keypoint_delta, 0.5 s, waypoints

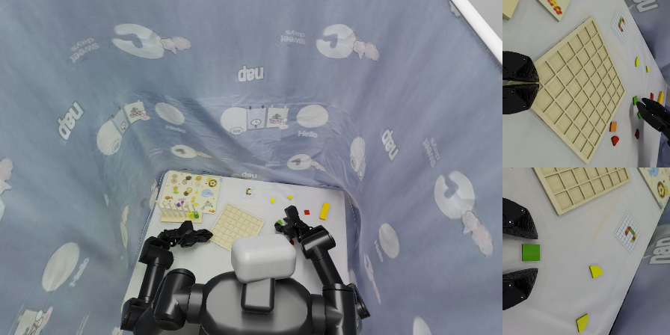R 164 1413 546, -33 76 55, 86 1 51, 40. L -185 1423 479, 74 61 28, 35 1 -94, 0. Camera 1438, 1 85 52, 100 -1 0

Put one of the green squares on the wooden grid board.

R498518501503501501494500497 L499504498498502500498502500
